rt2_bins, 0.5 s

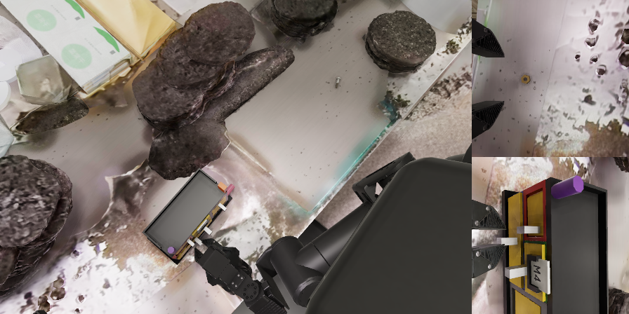R 277 79 46, 70 7 -71, 10 -100 0, 20. L 247 350 143, 1 0 -100, 9 -100 0, 60. Camera 178 68 946, 22 -23 -95, -72 -69 0

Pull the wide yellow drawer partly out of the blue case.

0 131 128 125 128 128 127 223 128 128 128 128 128 128 114
